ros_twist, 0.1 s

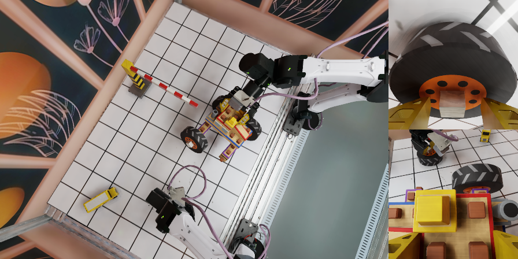R 271 -98 214, 22 83 -51, 97 -26 0, 63. L 264 306 55, -16 21 -97, -80 -61 0, 41. Camera 302 123 924, 8 -16 -98, -89 -46 0

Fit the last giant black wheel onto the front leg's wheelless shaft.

right_twist: {linear: {x: 0.000, y: 0.000, z: 0.000}, angular: {x: 0.00, y: 0.00, z: 0.00}}
right_gripper: {position: 0.051}
left_twist: {linear: {x: 0.000, y: 0.000, z: 0.000}, angular: {x: 0.00, y: 0.00, z: 0.00}}
left_gripper: {position: 0.042}
